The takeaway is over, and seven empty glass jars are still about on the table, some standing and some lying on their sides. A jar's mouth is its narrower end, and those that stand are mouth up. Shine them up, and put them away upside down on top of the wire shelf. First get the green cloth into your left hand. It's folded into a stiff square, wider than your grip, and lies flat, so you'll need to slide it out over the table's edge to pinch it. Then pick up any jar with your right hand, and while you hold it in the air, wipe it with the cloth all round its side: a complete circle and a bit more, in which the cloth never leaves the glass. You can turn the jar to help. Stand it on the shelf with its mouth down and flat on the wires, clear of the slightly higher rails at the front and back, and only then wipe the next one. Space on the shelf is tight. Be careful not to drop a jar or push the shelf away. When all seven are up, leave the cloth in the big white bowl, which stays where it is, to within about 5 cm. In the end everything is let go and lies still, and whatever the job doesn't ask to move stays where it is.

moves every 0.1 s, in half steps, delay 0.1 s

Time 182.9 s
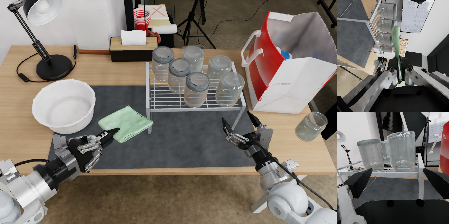C554 R563666374463493592591515538100e638645232 L477632337567517572498403525006e386561226

R557528498494494500500
R560528492494488502500
R584538495492490500500
R560526498494496500500
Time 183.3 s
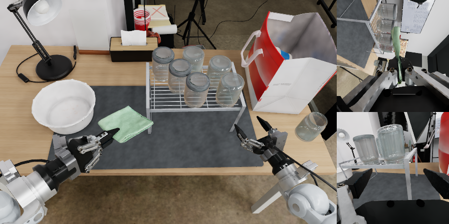C554 R573671372455496589587518545100e641639228 L477632337567517572498403525006e386561226

R557526498494496500500
R560528492493492501500
R584536495493492498500
R560524498
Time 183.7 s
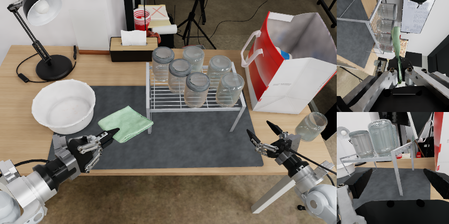C554 R583676370449500586584521550100e641637227 L477632337567517572498403525006e386561226

R561526496496500498500
R564528491496496501500
R581534492494496500500e498512494
R560524498
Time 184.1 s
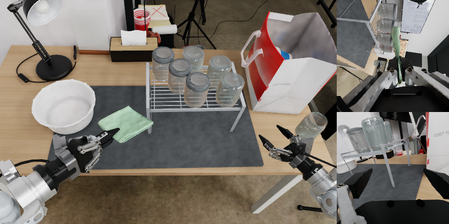C554 R594681369445502584582522553100e642636226 L477632337567517572498403525006e386561226

R558522496497500497500
R563526492
R581532495497500497500
R557524498
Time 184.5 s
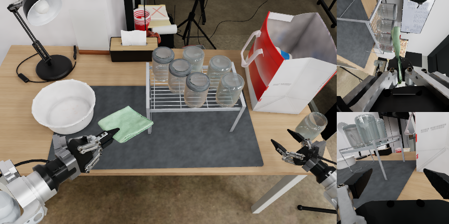C554 R605685367443504582581522555100e641639226 L477632337567517572498403525006e386561226

R558518499499504496500
R565520495503504495500
R580526493502506493500
R555520496502506496500
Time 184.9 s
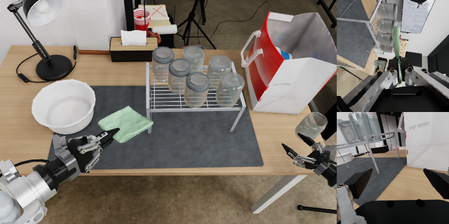C554 R616690366444505583582520554100e640641227 L477632337567517572498403525006e386561226

R555516496503508495500
R563522495505510493500
R580528493505512490500
R554520495502510493500
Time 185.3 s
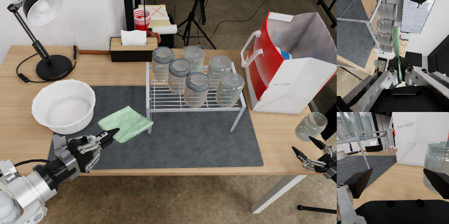C554 R628693365449505586585515550100e640643228 L477632337567517572498403525006e386561226

R555520496502510493500
R562522498505510490500e490526504
R572526500505512490500e487532506
R558516499503510495500
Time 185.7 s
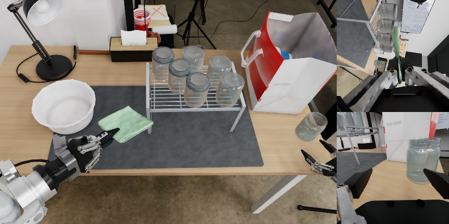C554 R639698365455506589589508545100e638647228 L477632337567517572498403525006e386561226

R544514507502508493500
R533512516502506493500
R530510519502506496500
R526508514502506496500
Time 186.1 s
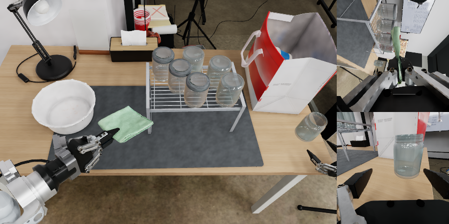C554 R646701367459506591591504541100e636651231 L477632337567517572498403525006e386561226

R522506510
R518506508
R518506508500504497500
R518506508
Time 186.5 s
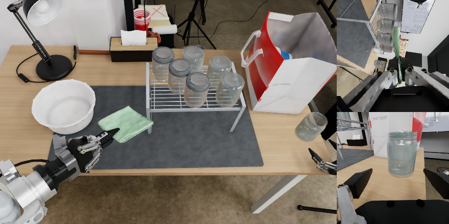C554 R649702369461506592592503539100e635653234 L477632337567517572498403525006e386561226

R515506508503502497500e489518512
R512504508e490518509
R512498505
R511496501
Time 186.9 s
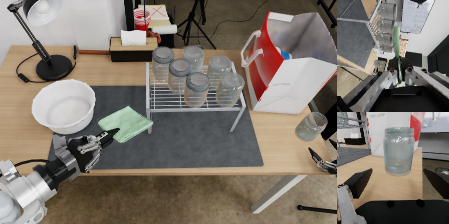C554 R651704370462506592592501538100e633656236 L477632337567517572498403525006e386561226

R506498498
R504498499
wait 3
R496500517499502499500
R487500533
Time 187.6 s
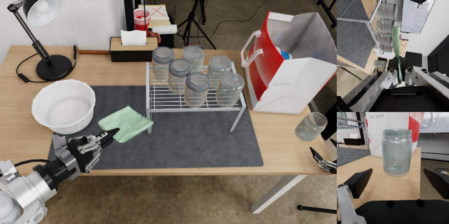C554 R652703371463506593593501537100e633656237 L477632337567517572498403525006e386561226

R475498547
R476502545
R486502539
R493502531
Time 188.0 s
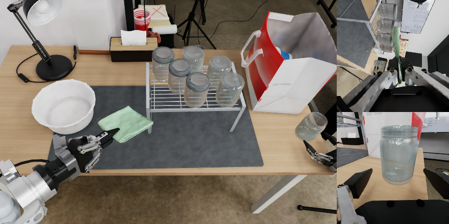C554 R648704378463506593593500537100e630657242 L477632337567517572498403525006e386561226

R496500520
R495500515
R494502514
R491504516
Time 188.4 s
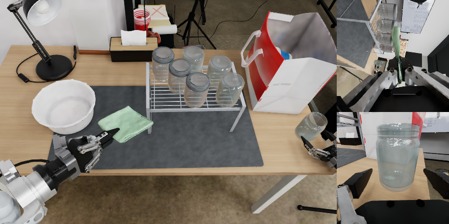C554 R647703382463506593593500537100e628658246 L477632337567517572498403525006e386561226

R495502515
R495502515
R494502514
R494502511
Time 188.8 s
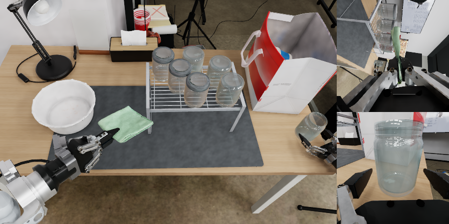C554 R646704385463506593593500537100e627659249 L477632337567517572498403525006e386561226

R497502505500500500460
R499502501500500500460
R497502500500500500460
R499502501500500500460
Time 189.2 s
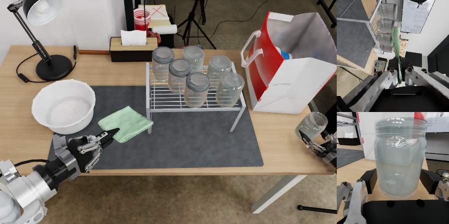C554 R645704386463506593593500537075e626659250 L477632337567517572498403525006e386561226

R497502500500500500460
R497502500500500500460
hold
hold
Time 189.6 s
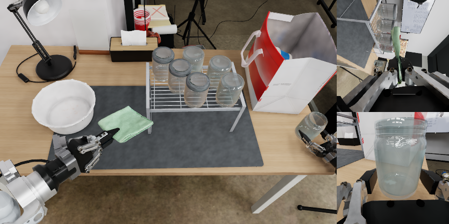C554 R645704386464506593593500536075e627659249 L477632337567517572498403525006e386561226

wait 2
R483474496498496494490
R469446493496494490490
R445438490495488486490
R424452490495484483490
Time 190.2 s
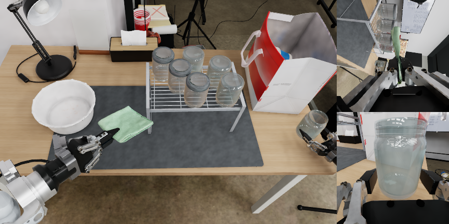C554 R643699385462511592592497538075e631654243 L477632337567517572498403525006e386561226

R417460488495484483490
R447468491498490489490
R448468490498488489490
R441470488495486483490
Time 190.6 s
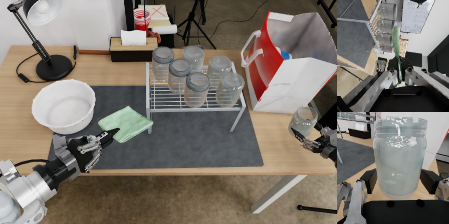C554 R630693383456519588588488546075e637646237 L477632337567517572498403525006e386561226

R430454490497484481490
R448460496499488490490
R449462494499488490490
R443464490497486484490
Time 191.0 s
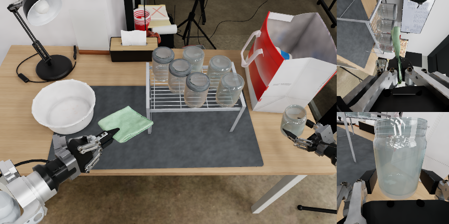C554 R619689380451528582582482555075e640640234 L477632337567517572498403525006e386561226

R431450492498484483490
R451460496502488490490
R452462494502488490490
R445466490498484486490
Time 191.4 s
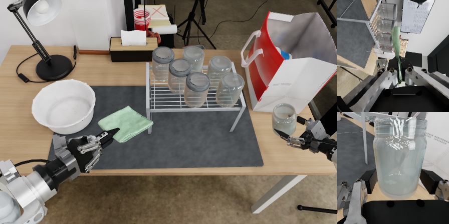C554 R609684378447535577574475563075e641636233 L477632337567517572498403525006e386561226

R428452489498480486490
R451460496500488492490
R452460494502488490490
R445462490498484486490
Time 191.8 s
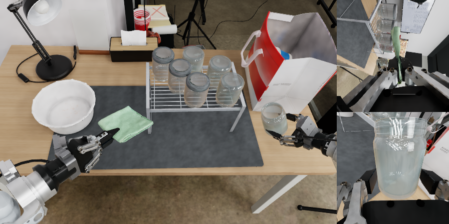C554 R598680375443543570565471571075e641634234 L477632337567517572498403525006e386561226

R428450489499478487490e495508518
R449460497502486493490e495512515
R452462497502486493490
R445468490499482487490
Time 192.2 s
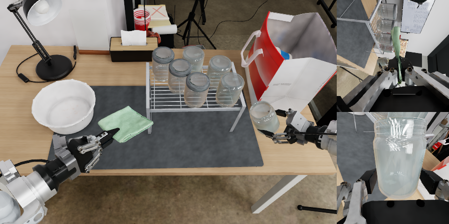C554 R588675373439549562553468578075e640635236 L477632337567517572498403525006e386561226

R427452490502478487490
R449462494502486493490
R449464494502486493490
R444466491501482489490
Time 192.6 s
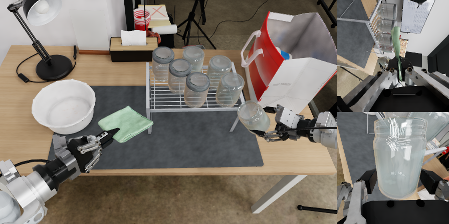C554 R577670370436555554541465584075e639635241 L477632337567517572498403525006e386561226

R426456489502478487490
R451464496502486493490
R451466496502484493490
R444468491501482489490
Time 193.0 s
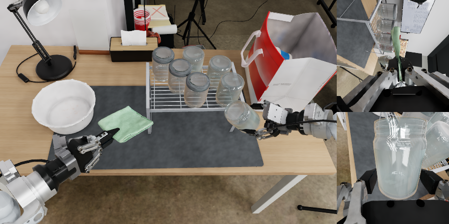C554 R566665368435561545528463589075e637635248 L477632337567517572498403525006e386561226

R430458490502478487490
R452466494503486492490
R453468496505486493490
R445470493503482489490
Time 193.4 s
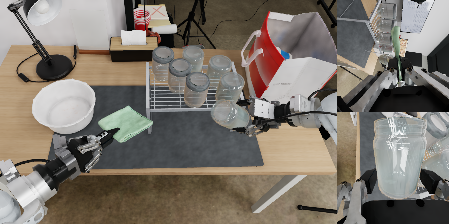C554 R555661366435566538514462591075e633635256 L477632337567517572498403525006e386561226

R427462490505476488490
R456470496503486492490
R456472496503486492490
R447472494505482488490
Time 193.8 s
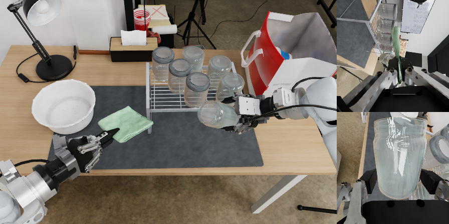C554 R545657364436571530499460592075e629633264 L477632337567517572498403525006e386561226

R431466492505478488490
R432468493508478485490
R432470496508478482490e466452549
R441472494508480485490e472446541
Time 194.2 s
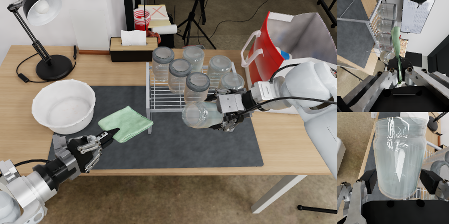C554 R532653362440576523481458589075e622629274 L477632337567517572498403525006e386561226

R444476497510480481490
R438480499513480475490
R451482499509486484490
R463488501510488481490e475440523
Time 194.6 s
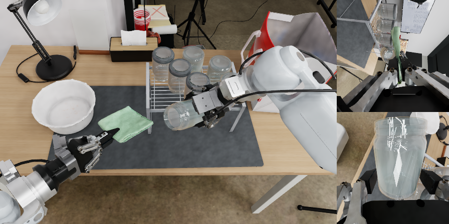C554 R520650360448583520463457582075e614620283 L477632337567517572498403525006e386561226

R466496507513486472490e464424526
R450494504515482465490
R457498506512484465490
R455498500508484466490
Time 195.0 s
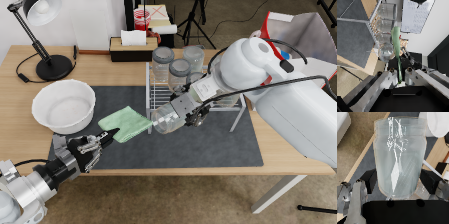C554 R512651361464591522446460574075e606608289 L477632337567517572498403525006e386561226

R455496500506484468490e425416527
R469492501504490480490e451422509
R484488501504496486490
R485490498502498490490
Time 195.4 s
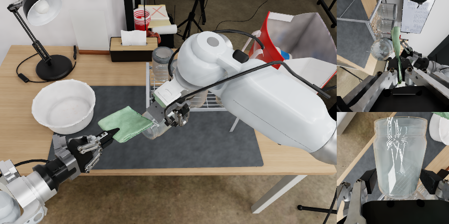C554 R504652359479595522433470568075e593596294 L477632337567517572498403525006e386561226

R474490489500496492490
R481490493502498493490e475446493
R486490496503498495490e478438487
R494488502505498493490
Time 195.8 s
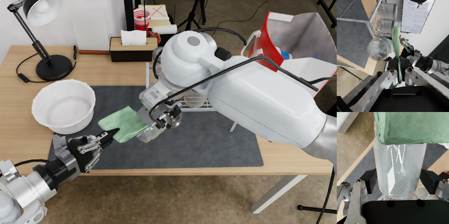C554 R499651357483596521430474566075e588590294 L477632337567517572498403525006e386561226

R490490498500498494490
R488492495499498496490e476460492
R486490496502498496490e477452486
R498488504
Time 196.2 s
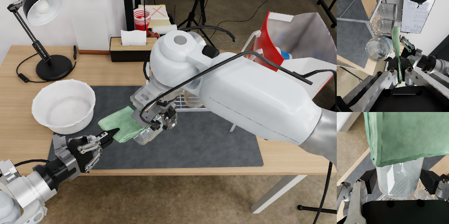C554 R497651355486597520428477565075e584584293 L477632337567517572498403525006e386561226

R498490504
R500492503
R500492503
R500492503
R500492503
R500494503
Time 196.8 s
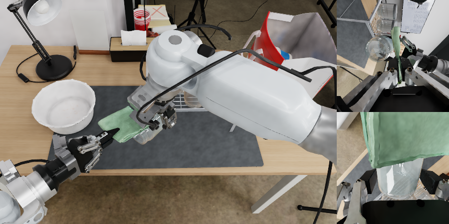C554 R497651356488597521427477564075e583581292 L477632337567517572498403525006e386561226

R500496503
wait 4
R497486500
R496472501499498501490
R499476499501496504490 L500500500492500491495
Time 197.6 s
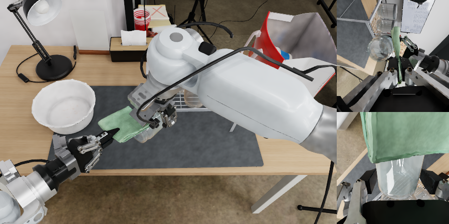C554 R497649356487597521427477564075e583580292 L477632337567517572498403525006e386561226

R502486496505496509490e521472476 L499504499484498482495e510490505
R505488490510492518490e550476466 L500506497468492467495e504496502
R512490489514490519490 L500510497456490456495
R511490488514490525490 L506510492448492447495
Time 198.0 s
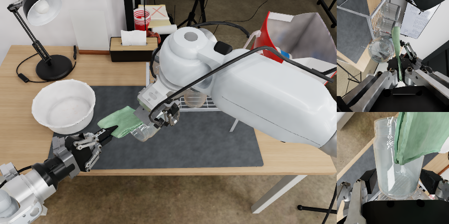C554 R497646355478594525427467560075e589578288 L477631338567515573478411539006e386561226

R503484489512488529490 L505508493445490444495
R502482490509490532490 L505506493447490443495e464546481
R502482493509492532490 L506502492447490443495e455562476
R499480496508496533490 L509502492445490442495
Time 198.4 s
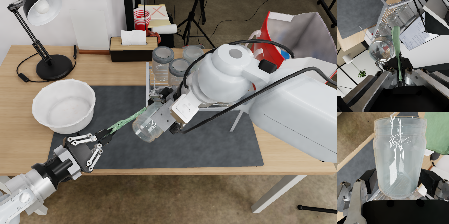C554 R499643354458586530432448552075e606584281 L476632337567516573443449564006e381567223

R499480496505498533490 L510496494447490440495
R495480497505500536490 L509500492447492440495
R493480498505502536490 L509498492448492442495
R490482498505506533490 L509496492448490442495
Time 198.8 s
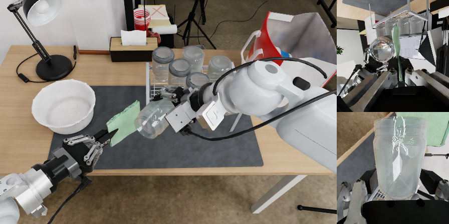C554 R500639354439572533447431549075e617592275 L476633337567516573426506567006e375578220

R489482499505510533490 L512494492448490442495
R487488498505512533490 L510494494447490440495
R487492501507514532490e528550480 L510492494448492439495
R484496501507514529490e522548486 L509490495450490440495
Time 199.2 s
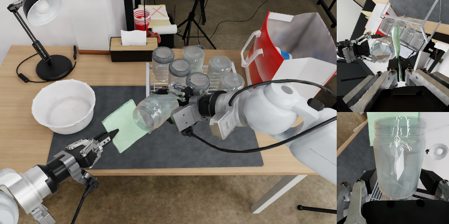C554 R499633356427553543470418549075e625600269 L477633337567516573435561546006e371588217

R482498500506516527490 L507490496450490440495
R482502500507518523490 L507492496448490442495
R480506499509520522490 L504492496447488440495
R477510499512520519490 L503492497448488442495
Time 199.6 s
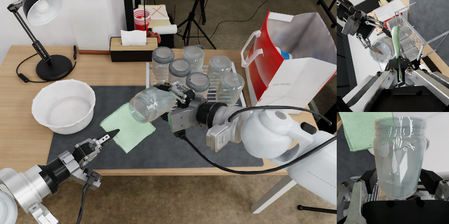C554 R497630360425534557494411545075e628608267 L477632336567516573468594509006e368597216

R477512499513518518490 L504494499448488442495e496518498
R476516500515518514490 L503494500448488442495e497512500
R476522500516518512490 L501494499448488442495
R476524497518516511490 L500494500448488442495
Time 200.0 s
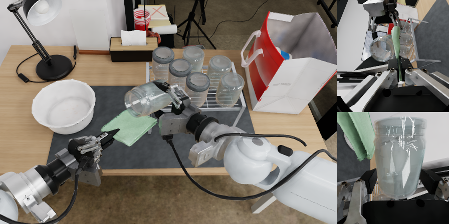C554 R494629363433517572512406533075e626613270 L478632336567516573512594469006e367601216

R477528499519516510490 L499494501448488442495
R480530499521516508490 L500494503448486442495
R482532498524514508490 L498496504448486442495
R483534496525512507490 L497494503448486442495
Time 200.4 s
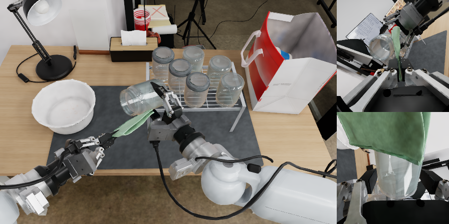C554 R492630365443497582523404513075e620622277 L478632336567516573551561439006e367605215

R486538499525510507490 L496494504448486442495
R490538498528508507490 L495490507448486442495
R494540500529508506490 L494492508448486442495
R497536497529504506490 L491494508448484442495
